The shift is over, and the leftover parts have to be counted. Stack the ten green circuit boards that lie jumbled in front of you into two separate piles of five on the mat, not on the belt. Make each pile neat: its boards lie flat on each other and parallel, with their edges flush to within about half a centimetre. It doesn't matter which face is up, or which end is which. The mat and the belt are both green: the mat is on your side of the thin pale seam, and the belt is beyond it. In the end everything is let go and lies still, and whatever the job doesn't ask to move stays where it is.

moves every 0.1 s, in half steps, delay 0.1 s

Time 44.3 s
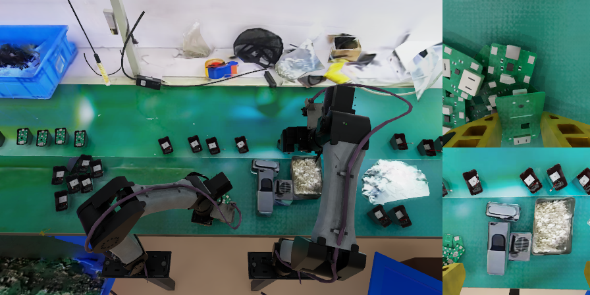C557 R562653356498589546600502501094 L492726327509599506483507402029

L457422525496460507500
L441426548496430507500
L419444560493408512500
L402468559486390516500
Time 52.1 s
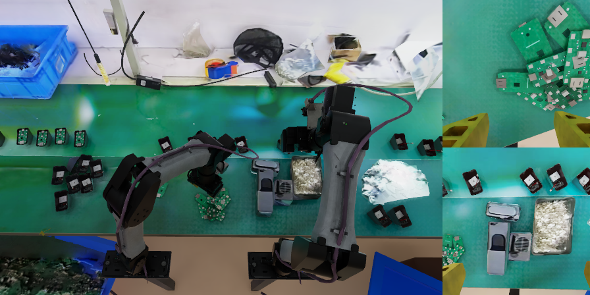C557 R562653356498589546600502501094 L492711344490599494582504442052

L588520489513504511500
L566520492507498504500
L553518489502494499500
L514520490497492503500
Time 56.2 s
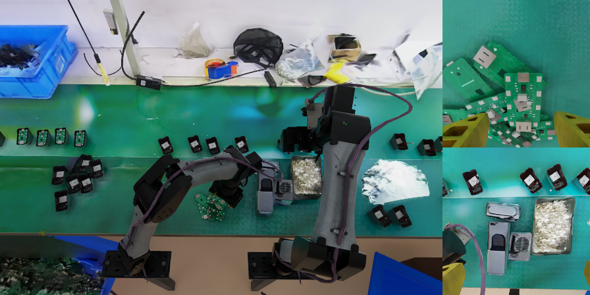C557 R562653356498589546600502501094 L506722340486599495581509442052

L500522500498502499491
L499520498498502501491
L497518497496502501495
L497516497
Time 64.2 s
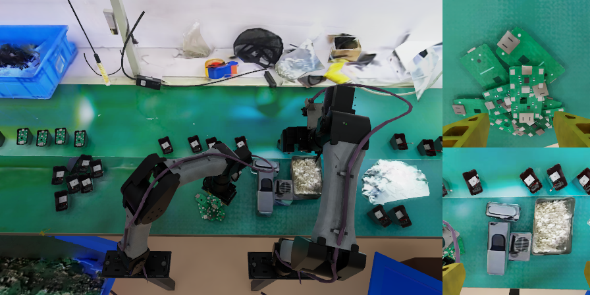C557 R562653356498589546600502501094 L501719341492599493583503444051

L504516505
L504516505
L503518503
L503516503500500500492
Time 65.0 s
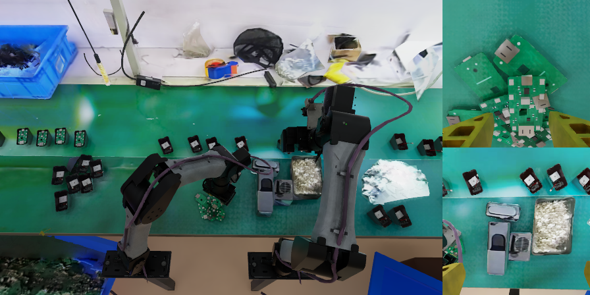C557 R562653356498589546600502501094 L501722342494600495583502445044

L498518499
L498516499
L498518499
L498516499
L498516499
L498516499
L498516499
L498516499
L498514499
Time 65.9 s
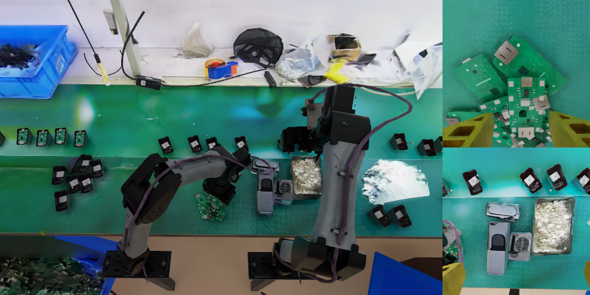C557 R562653356498589546600502501094 L501723342494600494583502445043

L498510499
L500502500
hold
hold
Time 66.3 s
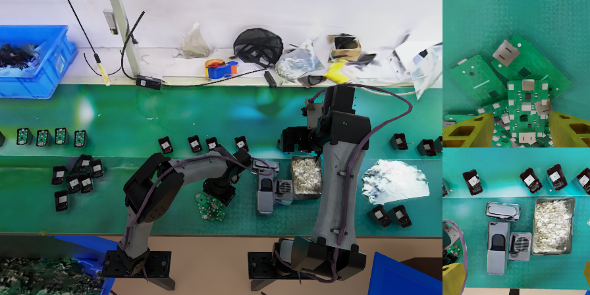C557 R562653356498589546600502501094 L501724341493600493583502445043

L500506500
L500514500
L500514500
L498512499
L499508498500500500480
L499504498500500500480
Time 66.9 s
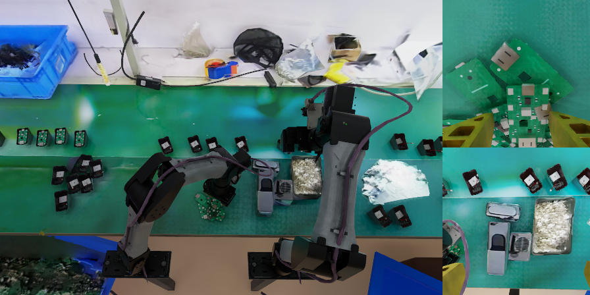C557 R562653356498589546600502501094 L501725342493600494583502445034

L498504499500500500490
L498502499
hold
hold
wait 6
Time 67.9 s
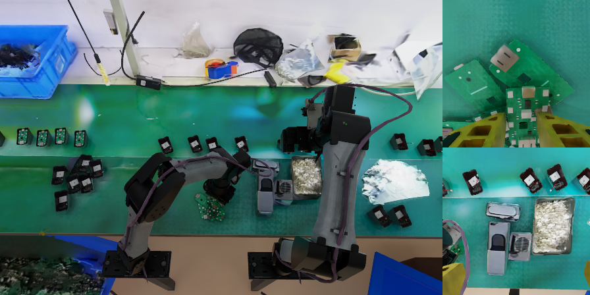C557 R562653356498589546600502501094 L501725341493600494583502445024

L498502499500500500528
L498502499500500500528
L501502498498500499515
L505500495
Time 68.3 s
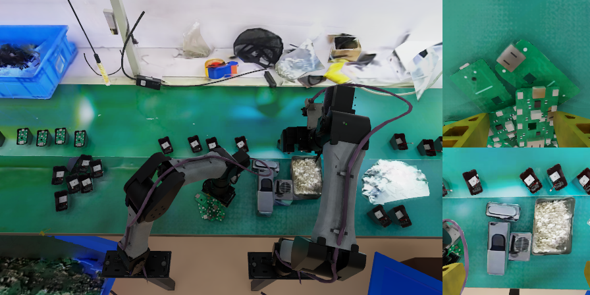C557 R562653356498589546600502501094 L500726342493600494584503445051

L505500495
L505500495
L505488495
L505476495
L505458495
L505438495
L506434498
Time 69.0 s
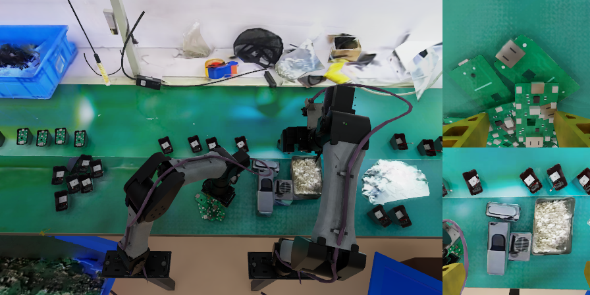C557 R562653356498589546600502501094 L500725341492599493584503445051

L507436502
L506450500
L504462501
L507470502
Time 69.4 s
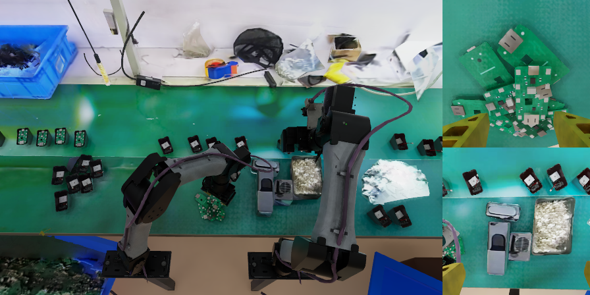C557 R562653356498589546600502501094 L500720341491599491584503445051

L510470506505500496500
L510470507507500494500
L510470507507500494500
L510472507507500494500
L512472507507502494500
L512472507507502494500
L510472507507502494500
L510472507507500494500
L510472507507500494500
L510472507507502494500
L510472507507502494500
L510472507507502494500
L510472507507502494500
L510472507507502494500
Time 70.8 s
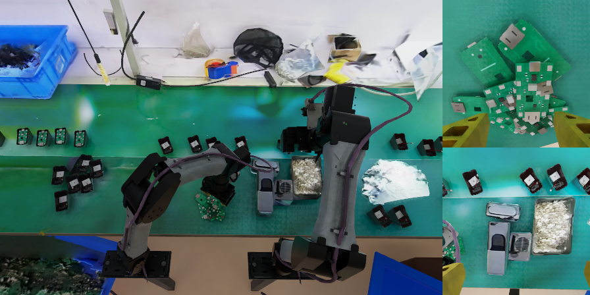C557 R562653356498589546600502501094 L500720340491599491584503445051

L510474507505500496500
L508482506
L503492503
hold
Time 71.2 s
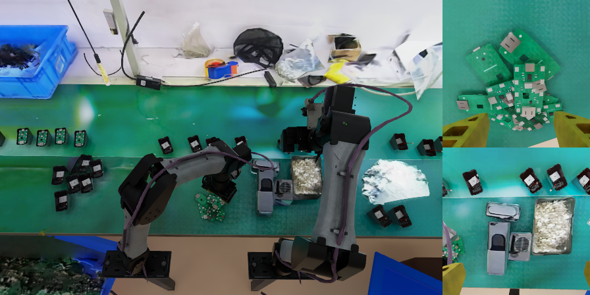C557 R562653356498589546600502501094 L501716342494600493584502445051

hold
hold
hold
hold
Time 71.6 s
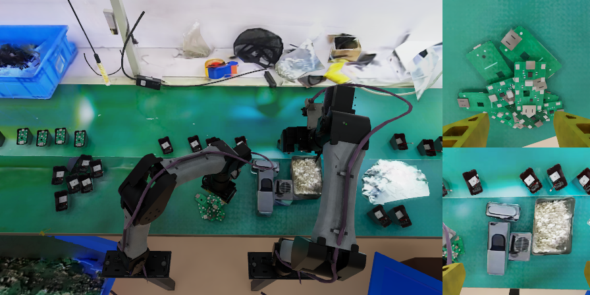C557 R562653356498589546600502501094 L501716341493599493584502446051

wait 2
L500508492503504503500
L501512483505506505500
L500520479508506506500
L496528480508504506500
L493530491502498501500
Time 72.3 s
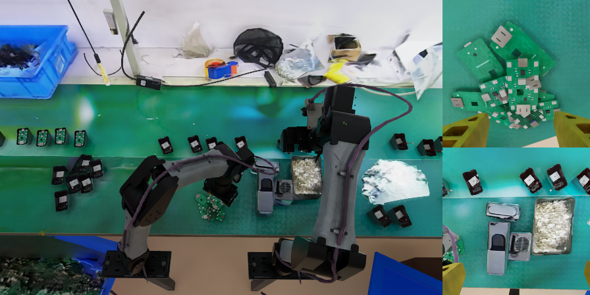C557 R562653356498589546600502501094 L501718338490599495582505443051

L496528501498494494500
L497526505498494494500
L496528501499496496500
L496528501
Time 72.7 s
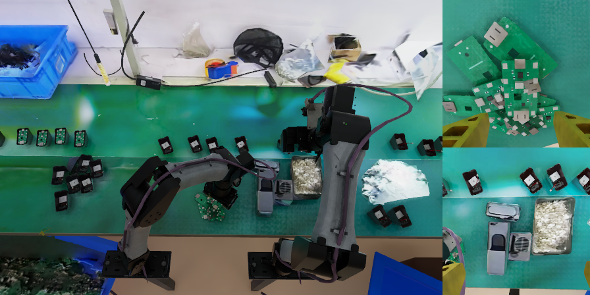C557 R562653356498589546600502501094 L502720338491600495583505444051

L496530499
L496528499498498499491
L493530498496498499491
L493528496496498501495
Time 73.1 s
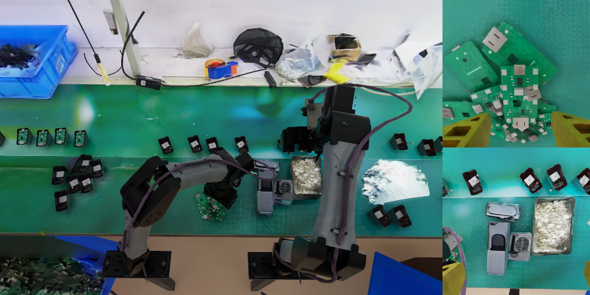C557 R562653356498589546600502501094 L502721339492600496583504444045

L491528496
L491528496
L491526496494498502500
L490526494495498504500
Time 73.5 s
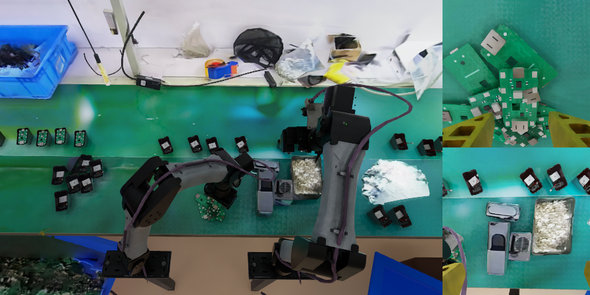C557 R562653356498589546600502501094 L502722339493600497583504444043

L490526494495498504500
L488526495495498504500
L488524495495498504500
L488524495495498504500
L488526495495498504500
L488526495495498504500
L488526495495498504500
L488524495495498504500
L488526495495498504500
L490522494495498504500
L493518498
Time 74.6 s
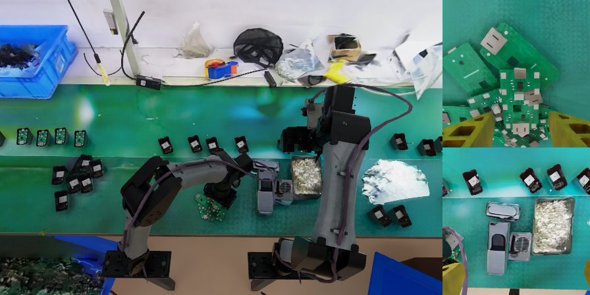C557 R562653356498589546600502501094 L502723339493600496583504445043

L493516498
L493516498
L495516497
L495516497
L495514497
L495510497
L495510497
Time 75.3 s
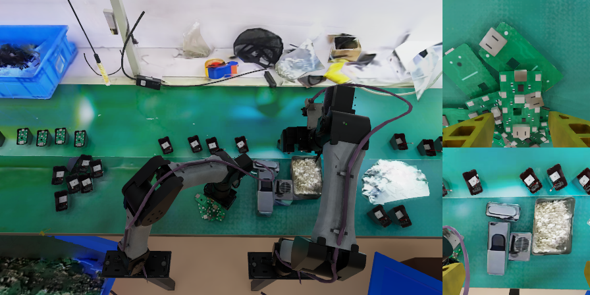C557 R562653356498589546600502501094 L502724338492600495583504445043

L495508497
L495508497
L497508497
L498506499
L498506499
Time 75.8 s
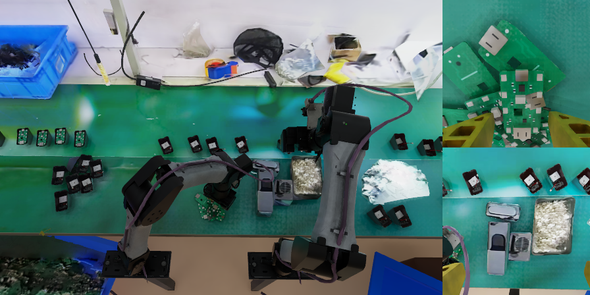C557 R562653356498589546600502501094 L501725338492600495583504445043

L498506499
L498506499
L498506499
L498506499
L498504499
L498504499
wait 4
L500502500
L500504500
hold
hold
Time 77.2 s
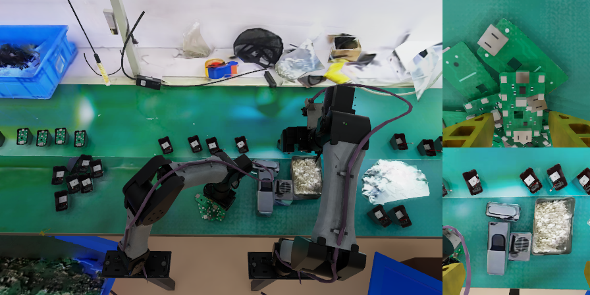C557 R562653356498589546600502501094 L501725338492600494583504445043

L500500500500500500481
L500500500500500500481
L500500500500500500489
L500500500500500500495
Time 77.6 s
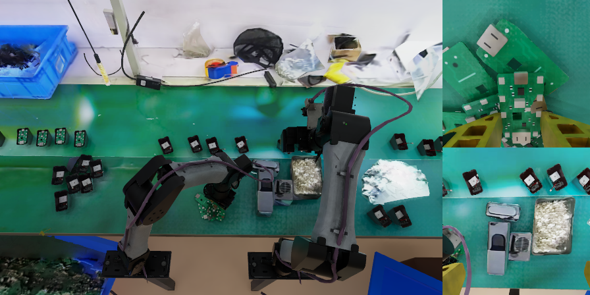C557 R562653356498589546600502501094 L501726338492600494583504445029

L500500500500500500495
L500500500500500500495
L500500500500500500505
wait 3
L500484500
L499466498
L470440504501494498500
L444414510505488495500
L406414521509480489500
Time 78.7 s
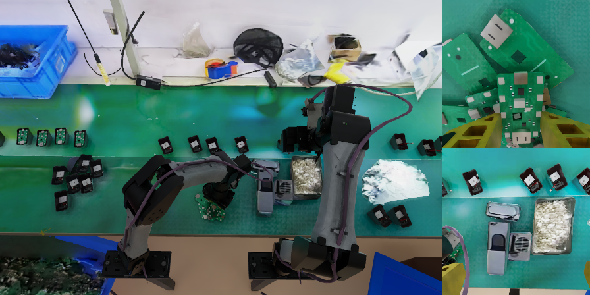C557 R562653356498589546600502501094 L499724338491599493585503447028

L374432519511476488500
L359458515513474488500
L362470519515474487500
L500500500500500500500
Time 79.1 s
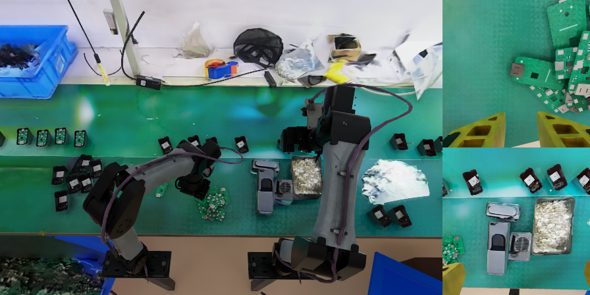C557 R562653356498589546600502501094 L475715341498600496594501466024

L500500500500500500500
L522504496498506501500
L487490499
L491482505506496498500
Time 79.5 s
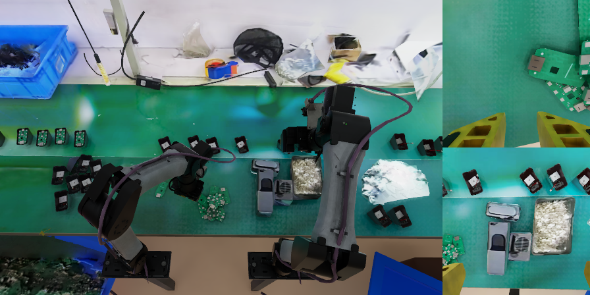C557 R562653356498589546600502501094 L475717341497600494594500467024

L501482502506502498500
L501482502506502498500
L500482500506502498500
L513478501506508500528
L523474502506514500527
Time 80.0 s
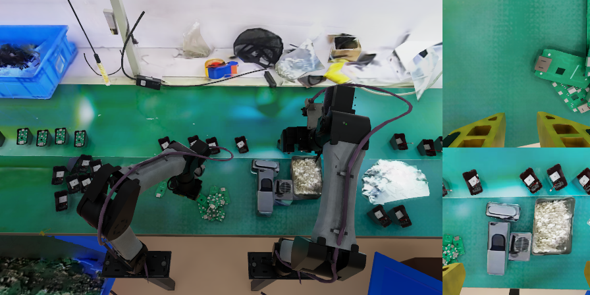C557 R562653356498589546600502501094 L475717341497600494594500467037

L556460507509522502515
L587448515511528503500
L611446516514530504500
L612450512512526505500
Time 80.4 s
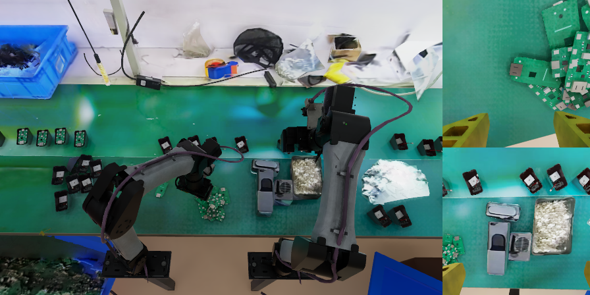C557 R562653356498589546600502501094 L484713342497600497590501457051

L594476500507518502500
L581496492501510498500
L540520480495504504500
L516532475493502506500
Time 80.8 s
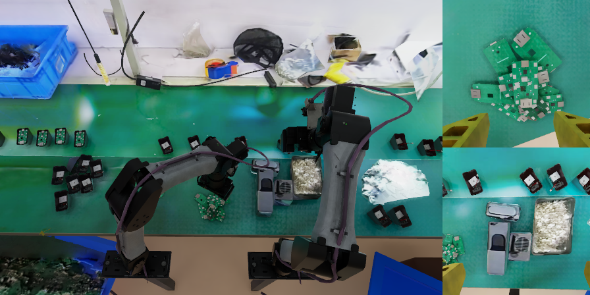C557 R562653356498589546600502501094 L499711342497600499585502448051

L501518489497498503500
L496506499500496500500
L499498504
L503498503
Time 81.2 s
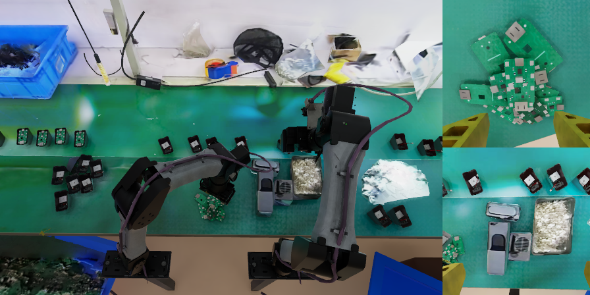C557 R562653356498589546600502501094 L500715340494600497586504449051

L501496504
L501496502
hold
hold
hold
L502496501
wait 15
L501506502498500501494
L501516502496498499494
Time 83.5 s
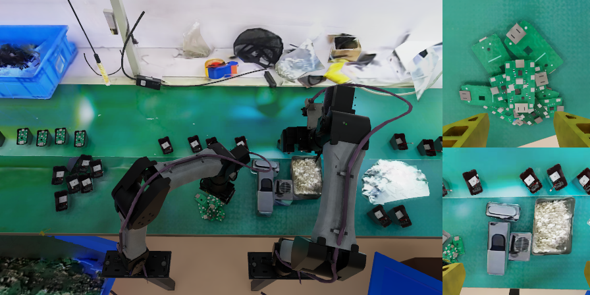C557 R562653356498589546600502501094 L500715340494600497586503449050

L501526502
L498536501
L496544499495500504500
L493546496493500506500
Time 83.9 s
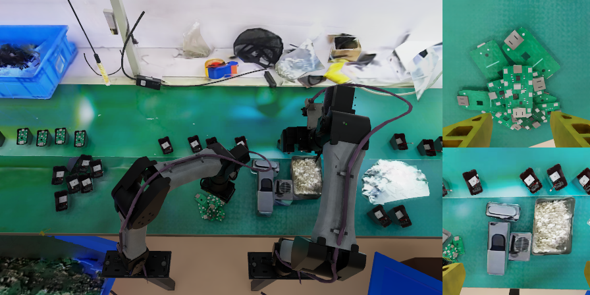C557 R562653356498589546600502501094 L501716341497600497586502449046

L493544496493500506500
L493538496495500504500
L493534496495500504500
L493532496495500504500
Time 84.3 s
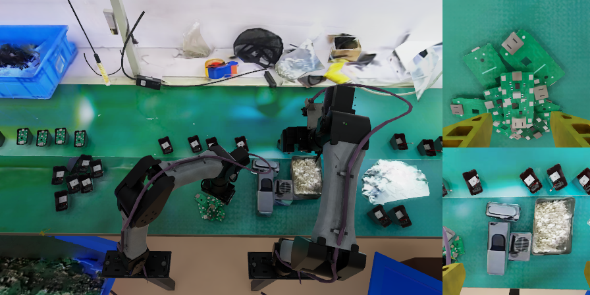C557 R562653356498589546600502501094 L501719341496600497586502450046

L491530496495500505500
L490530494495500505500
L490526493495500505500
L488524493493500506500
